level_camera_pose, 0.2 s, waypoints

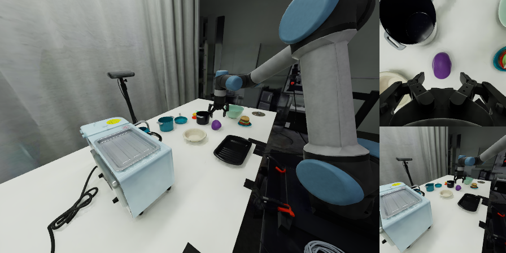R 197 367 823, 0 100 -1, 99 0 16, 85. Camera 469, -1 48 88, 100 2 0
R549592456500600499599500516085

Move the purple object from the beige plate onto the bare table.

R549588457499600500599501516085
